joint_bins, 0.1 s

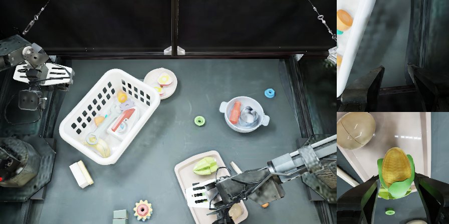R joints 16 13 19 -11 59 -75, -74 -96 60, 17 3 -99, -15 99 1, 48. L joints 57 -22 41 3 68 149, 207 347 137, 6 1 -100, 6 100 1, 35. Camera -222 7 851, 44 1 -90, 1 -100 -1

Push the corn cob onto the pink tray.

128 129 129 128 126 129 166 128 128 128 128 128 128 149
